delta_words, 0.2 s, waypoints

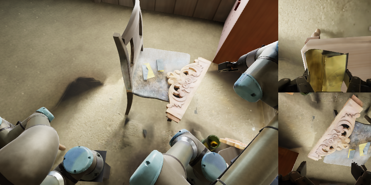R 413 566 458, 3 87 49, -100 3 1, 88. L -650 916 246, -24 97 7, -29 0 -96, 65. Camera 994, 1 86 51, 100 -2 0

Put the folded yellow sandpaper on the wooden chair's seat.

L left 60 down 10 near 50 ccw 4 close 13
